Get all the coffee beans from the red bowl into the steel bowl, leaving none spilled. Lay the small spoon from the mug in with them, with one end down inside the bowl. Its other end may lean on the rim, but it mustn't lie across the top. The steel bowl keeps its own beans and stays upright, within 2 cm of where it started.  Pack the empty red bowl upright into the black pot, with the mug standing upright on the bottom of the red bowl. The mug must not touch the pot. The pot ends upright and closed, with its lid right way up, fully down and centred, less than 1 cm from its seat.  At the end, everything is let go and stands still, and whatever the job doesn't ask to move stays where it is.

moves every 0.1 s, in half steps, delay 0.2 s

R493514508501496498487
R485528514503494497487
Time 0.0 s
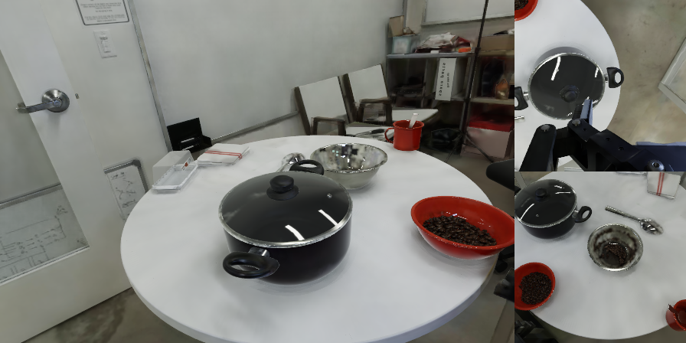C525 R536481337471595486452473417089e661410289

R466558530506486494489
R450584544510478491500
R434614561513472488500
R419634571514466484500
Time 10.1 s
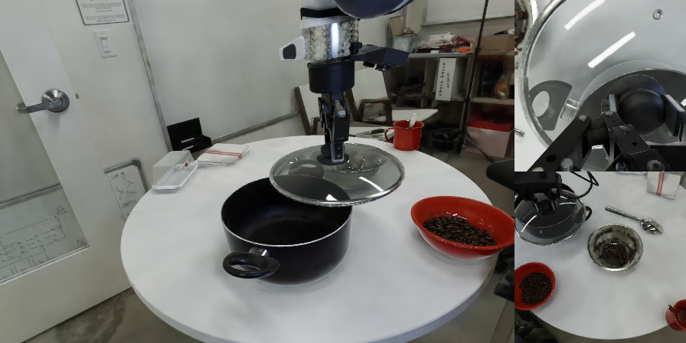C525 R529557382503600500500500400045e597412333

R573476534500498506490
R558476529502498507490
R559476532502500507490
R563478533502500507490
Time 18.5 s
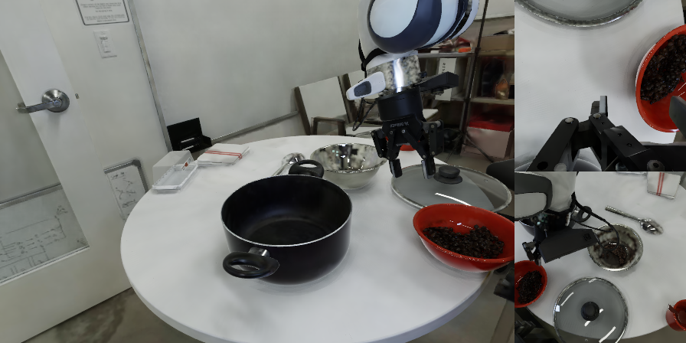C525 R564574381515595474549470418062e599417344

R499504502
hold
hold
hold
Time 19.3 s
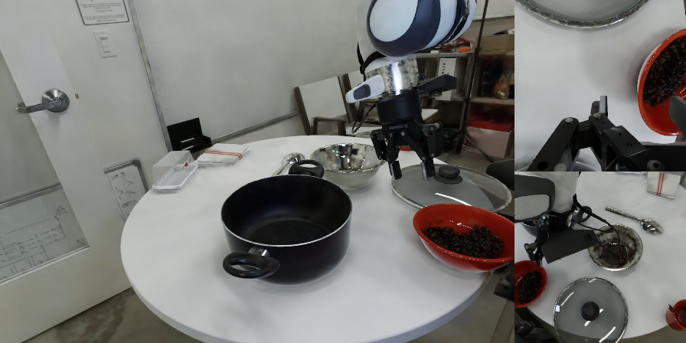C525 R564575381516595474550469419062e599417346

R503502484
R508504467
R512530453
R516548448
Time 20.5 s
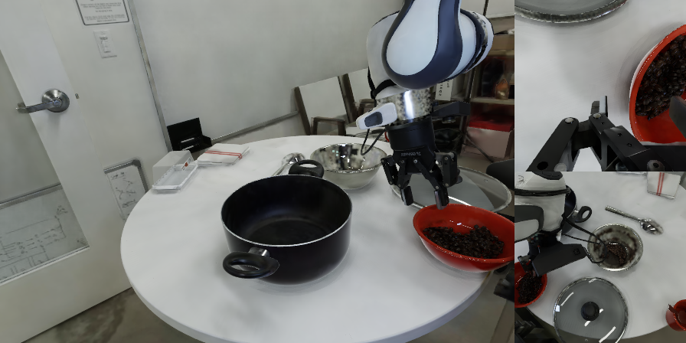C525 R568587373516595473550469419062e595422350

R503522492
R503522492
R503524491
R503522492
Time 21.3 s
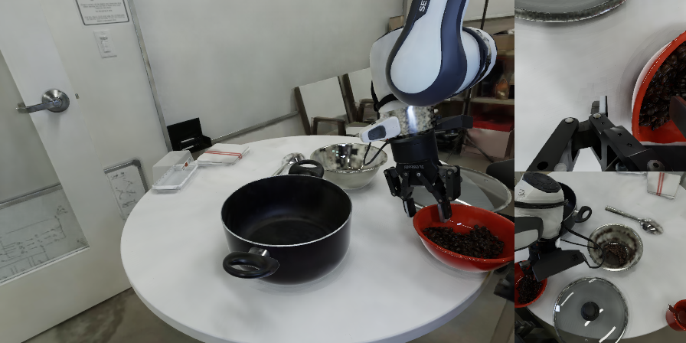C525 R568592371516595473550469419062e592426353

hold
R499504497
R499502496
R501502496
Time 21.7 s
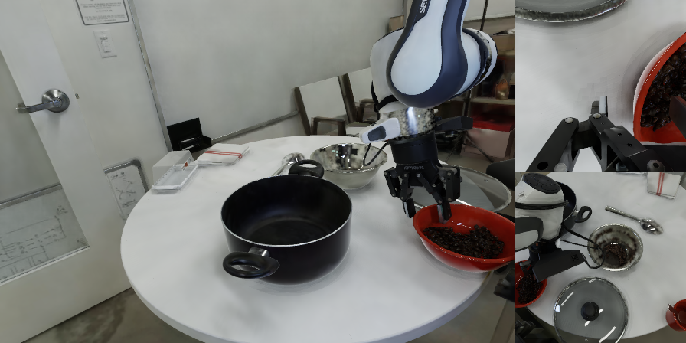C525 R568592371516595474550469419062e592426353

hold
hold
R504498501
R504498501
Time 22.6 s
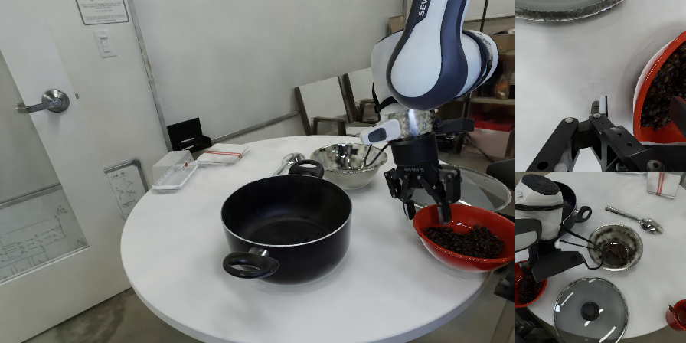C525 R568593371516595474549470418062e592426353

hold
hold
R500498500500500500460
R500498500500500500460
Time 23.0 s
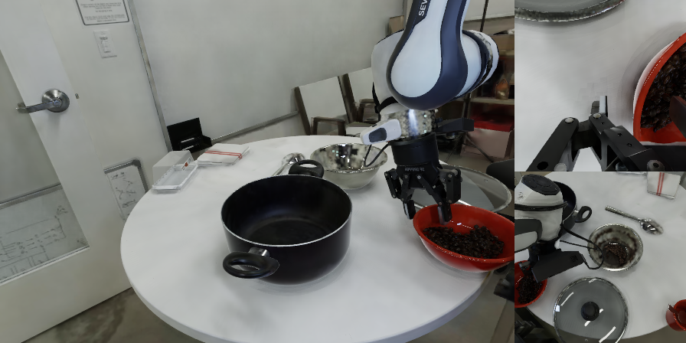C525 R568593371516595474549470419062e592426353

R500498500500500500460
R500498500500500500460
R500498500500500500460
R500498500500500500468
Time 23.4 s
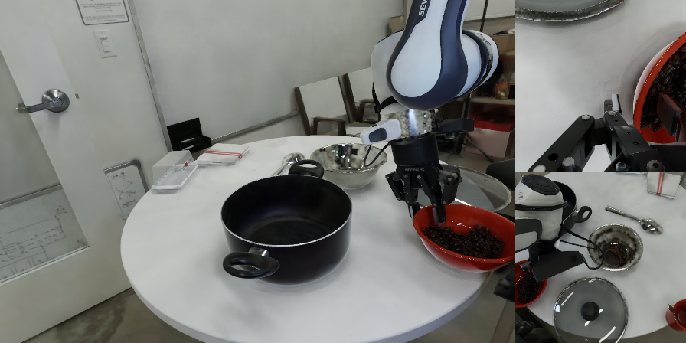C525 R568593371516595474549470419032e592426353

R500498500500500500477
R500498500500500500486
R500498500500500500494
R500498500500500500495
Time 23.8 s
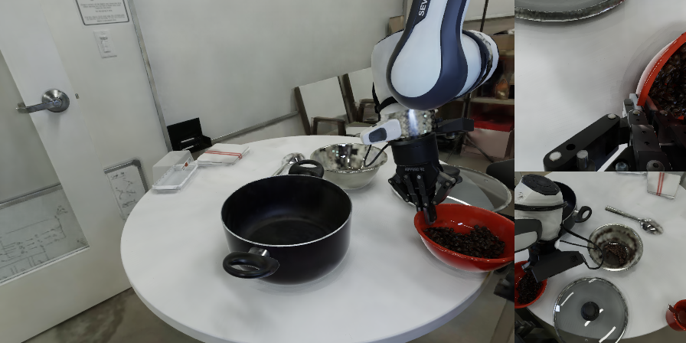C525 R568593371516595474549470419006e592426352

R500498500500500500495
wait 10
R500478500
R501458503
R497420531505504498495
R495390556508506494495
R491388597515510493495
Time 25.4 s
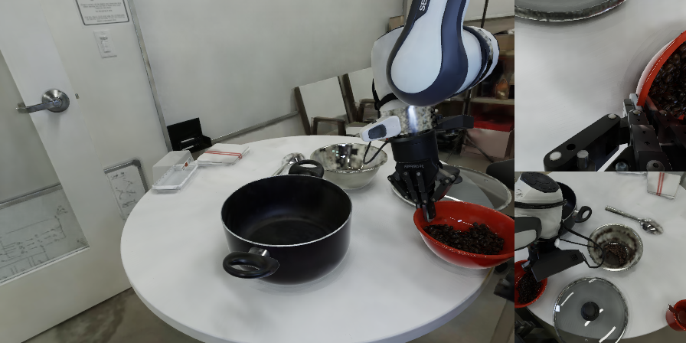C525 R568589372515596475549470418006e594423350

R486398629519514488495
R484418651522516485495
R484434664523518483495
R484446670525518483495
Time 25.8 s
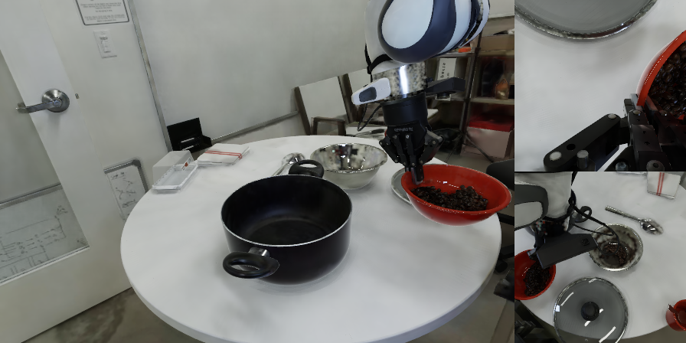C525 R566573388515597482545477414006e598417344

R483452672526520482495
R482460676524520481495
R480466680524520479495
R480480686524520479495
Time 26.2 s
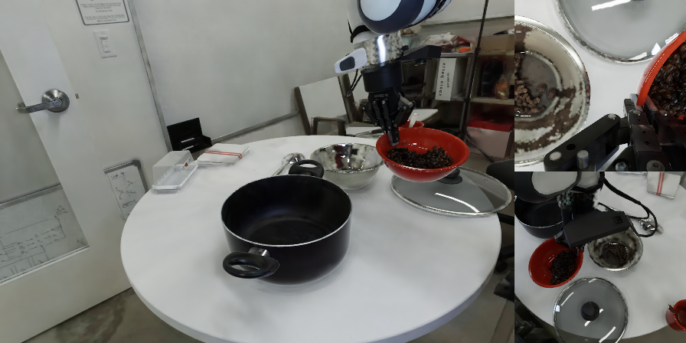C525 R563561411518598492536486408006e599417345

R479490690527520478495
R480504694527520478495
R478512698528520476495
R478518694528520476495
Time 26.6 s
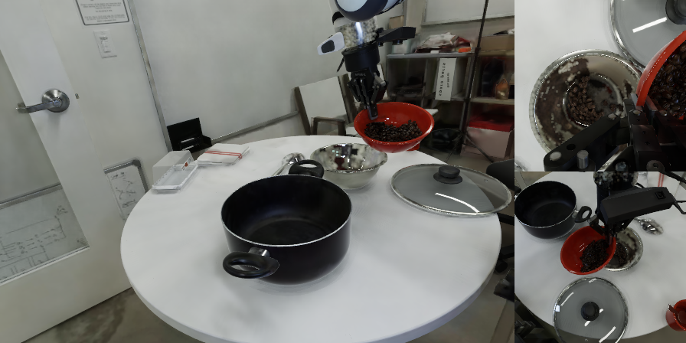C525 R560554436523597502527496404006e594423350

R478520692527520478495
R481524661522516480495
R486526633519514481495
R494528589514510484495
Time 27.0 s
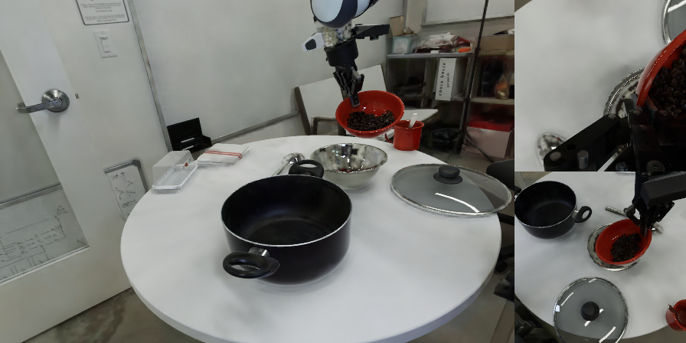C525 R557552460529595511519506402006e588434358

R498528559509506486495
R504526537506506489495
R507522528505504491495
R511520523503504491495
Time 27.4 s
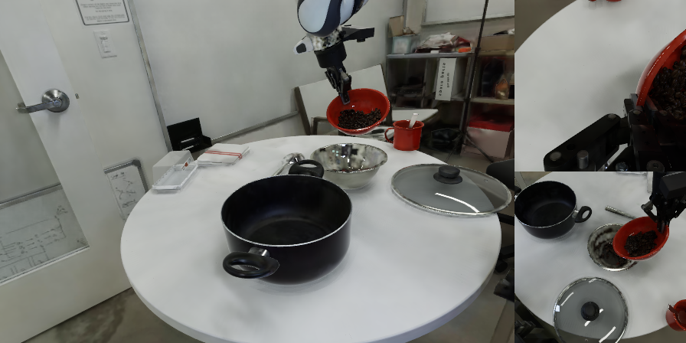C525 R555553468532594514517509402006e585442362

R512520521503504491495
R508520518503504492495
R502516513
R497508508
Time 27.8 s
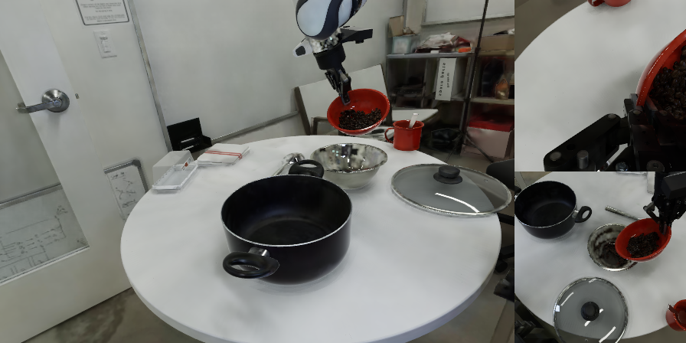C525 R557554470536592515516509402006e584444363

R495500502
R494496498
R497494497
R499496496
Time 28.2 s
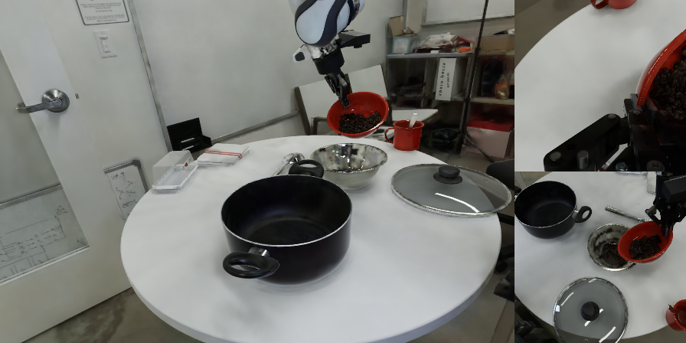C525 R556556471537592515515510402006e583447365

R502498494
R502498494
R502498494
R502498494
R502498494
R502498494
R502498494
R502498494
R502498494
R501498496
R501496496
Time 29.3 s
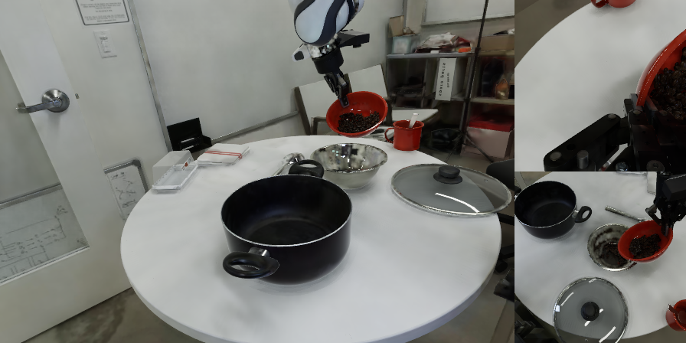C525 R556556471536592515515510402006e583447365

hold
hold
hold
hold
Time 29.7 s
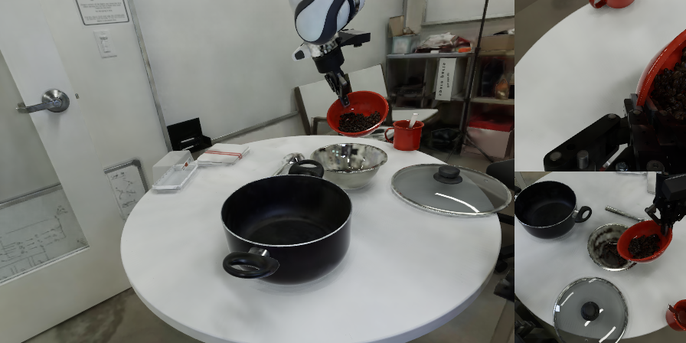C525 R556555471536592515515510402006e584446364

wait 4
R496496499510500495495
R493490495519500490495
R491480490532500482495
R489474483540500476495
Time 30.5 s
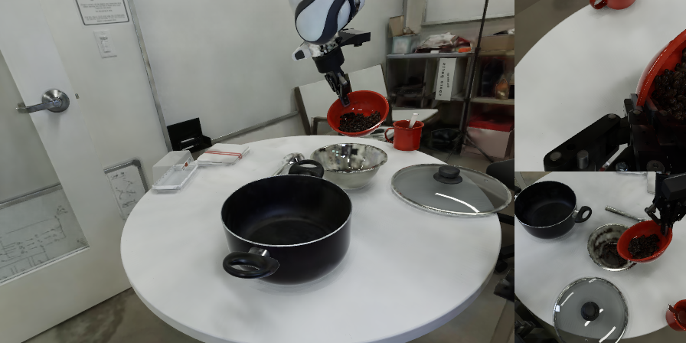C525 R556555471538591517516512402006e582445362

R488470479546502472495
R488470474546502472495
R489472477545502474495
R492476480545502476495
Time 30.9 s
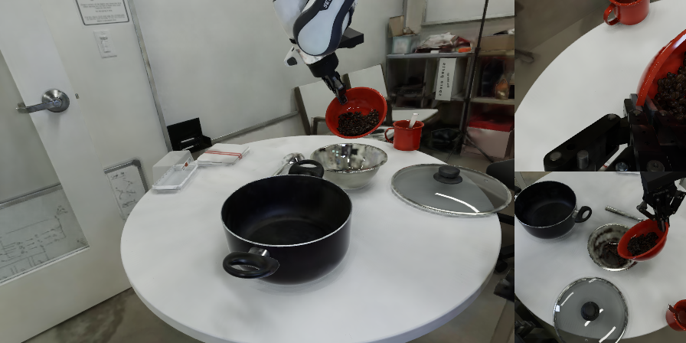C525 R553552468550579535520529406006e576443355

R493478485542502477495
R491482488542502477495
R489486490542502477495
R485488488543502475495
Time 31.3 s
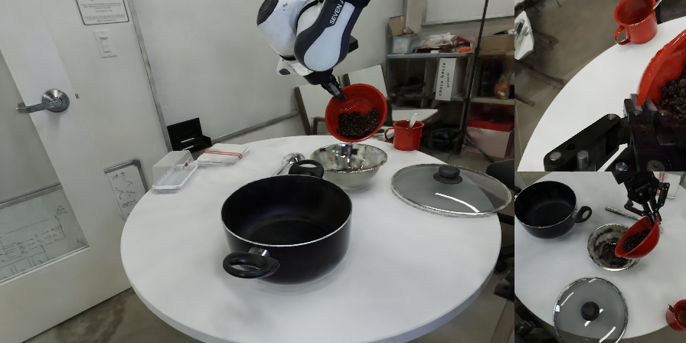C525 R551548463558565549525543413006e569443346

R481488487541502474495
R476486483543502475495
R474486482543500475495
R470484483544500473495
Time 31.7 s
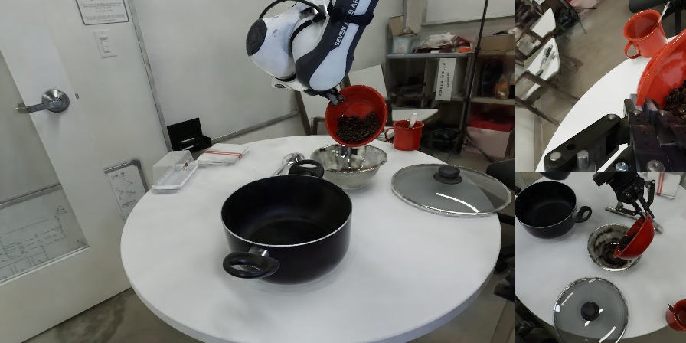C525 R550548458565549558530554422006e562448338

R468484482544500473495
R465484485545500476495
R467484497536500481495
R468486501534498482495
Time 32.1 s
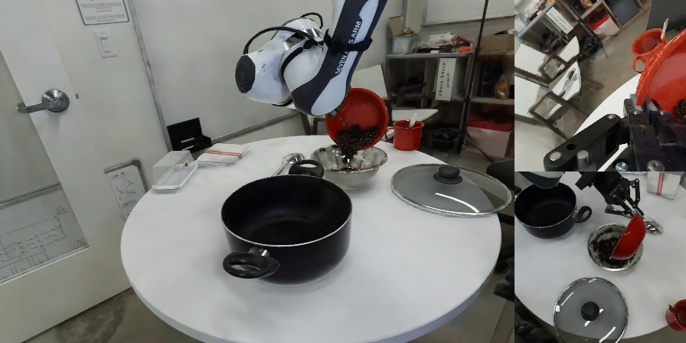C525 R547548451570530565537563431006e556454331

R469486504531498485495
R471486504529498485495
R471488503526498488495
R470490500526498488495
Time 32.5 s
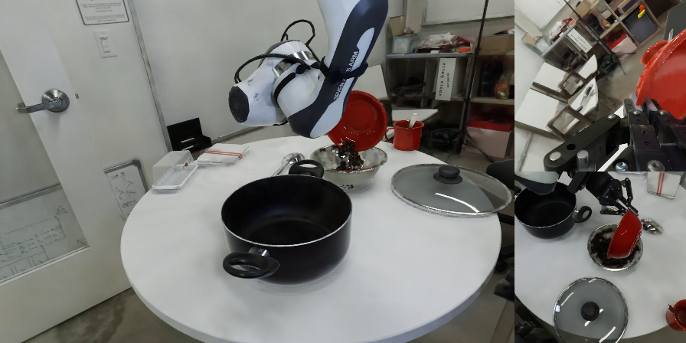C525 R545547449572518568542567438006e553461327

R470492500525498490495
R468492499526498488495
R470492500523498489495
R473492503520498492495
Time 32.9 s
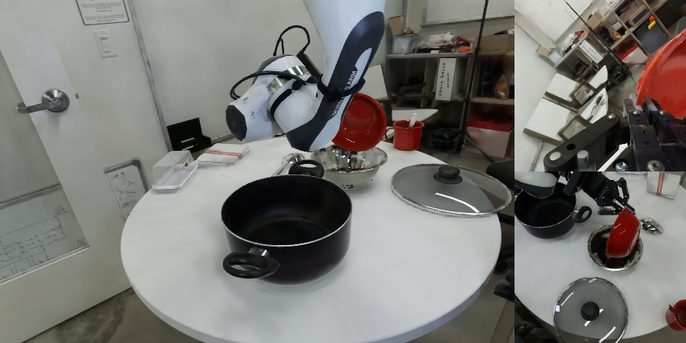C525 R544547447572509568545569443006e551466325

R476492508515498495495
R480490510512498496495
R481490510511498498495
R483490511511498500495
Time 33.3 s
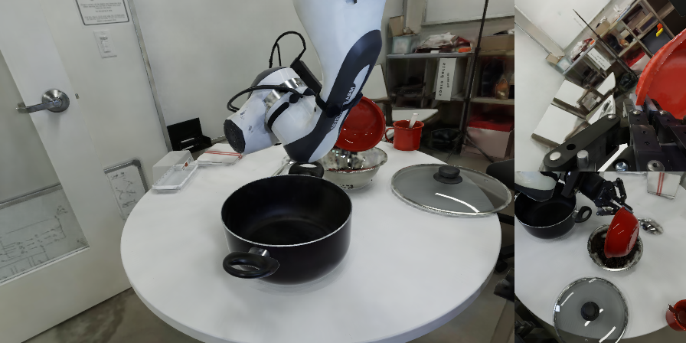C525 R543547446572504569547570446006e550469324

R482492508509498499495
R485494507509498499495
R488498504505500498495
R495500502
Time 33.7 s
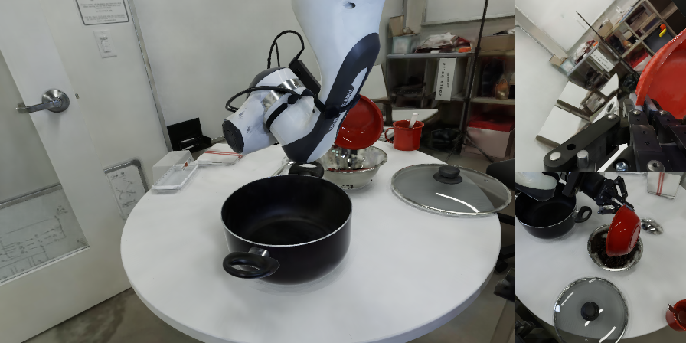C525 R541546447572502570547572449006e550471324

hold
hold
hold
R503502497
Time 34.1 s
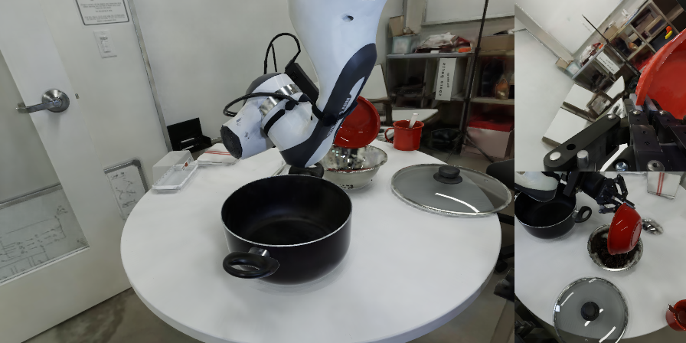C525 R540546448571500570549572451006e550473324

R503502497
R503502497
R503502497
R509498505491502507495
R514494514483502511495
R526484535467500522495
R539476552450500533495
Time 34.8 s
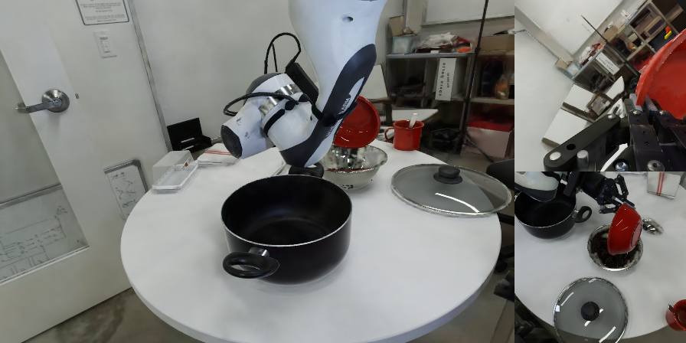C525 R540546448572501569547572450006e550471326

R545468552434498542495
R544464543423498549495
R508476488418492551495
R471490432418486551495
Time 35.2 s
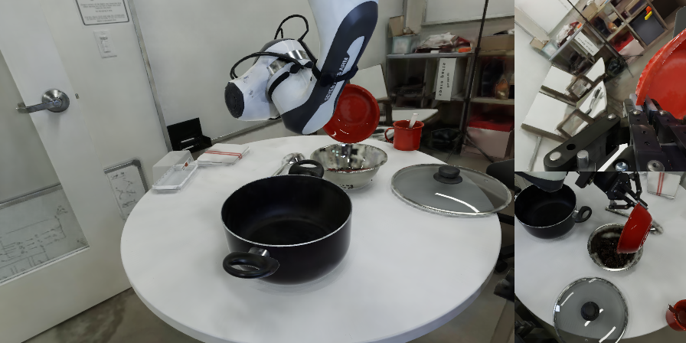C525 R545542459570527566537565434006e556458331

R426504374424478547495
R397512336430474541495
R389520318433472538495
R391524319437472535495
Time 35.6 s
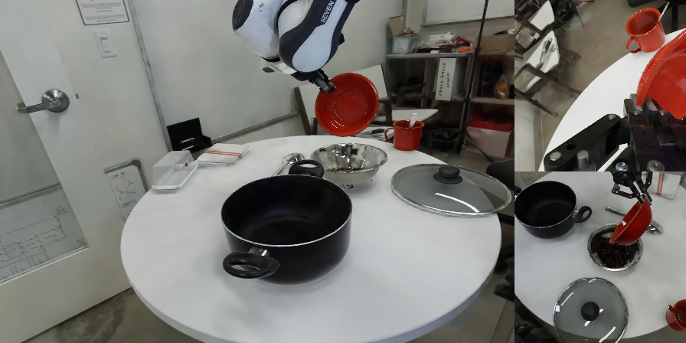C525 R539540451557564552528545415006e567439336

R397526330439472535495
R403524338440472536495
R405524345440472536495
R405524345443472535495
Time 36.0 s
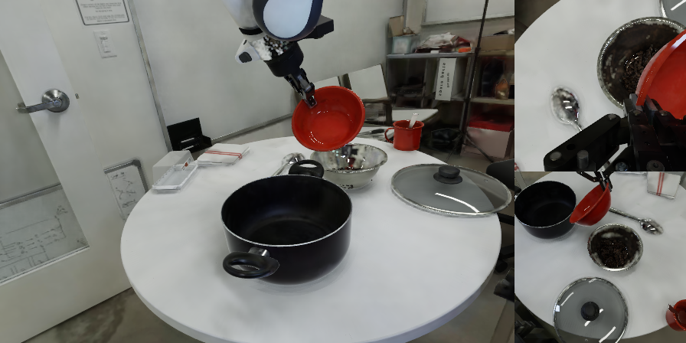C525 R520544425539585534532522408006e573430334

R402524346443472535495
R401524348445472536495
R411524362451476531495
R422522379458478529495
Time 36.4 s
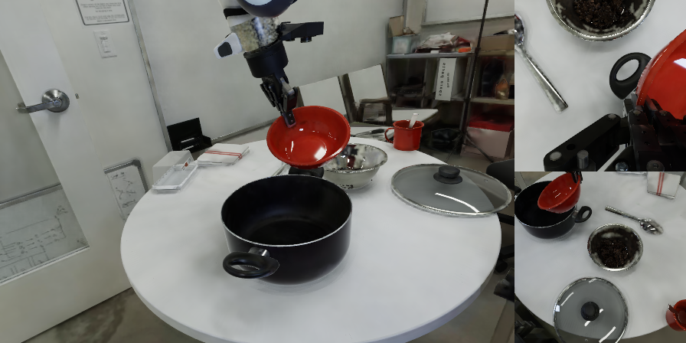C525 R504548402521597509541500409006e577427335

R442524413469482523495
R458530440479486518495
R475528470487492512495
R486524486493494508495
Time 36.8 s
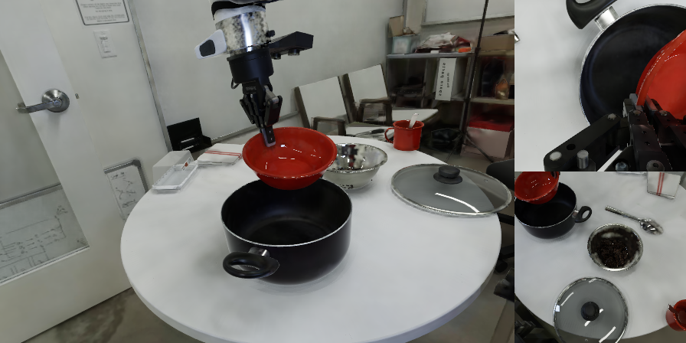C525 R494550386510599491549487414006e577427337

R491518495498496506495
R492512497501496504495
R492510497
R492510497
